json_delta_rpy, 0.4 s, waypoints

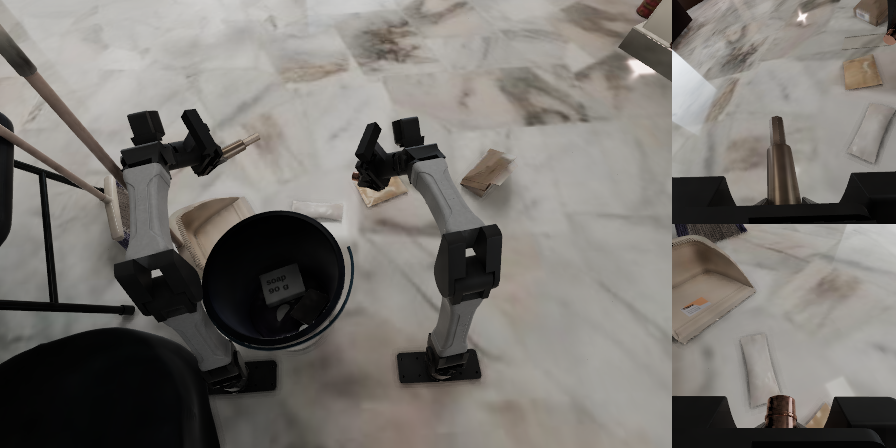R 450 -96 171, 34 71 -61, 92 -39 5, 22. L 497 266 255, 60 -63 -49, -80 -46 -39, 29. Camera -95 -13 951, 47 0 -88, -5 -100 -2

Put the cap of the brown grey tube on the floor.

{"right": {"position": {"x": 78.1, "y": 55.8, "z": -84.4}, "rotation": {"roll": 2.5, "pitch": 0.8, "yaw": -15.2}, "grip": 0.00}, "left": {"position": {"x": 81.6, "y": 51.4, "z": -122.7}, "rotation": {"roll": -7.1, "pitch": 14.1, "yaw": 14.3}, "grip": 0.00}}
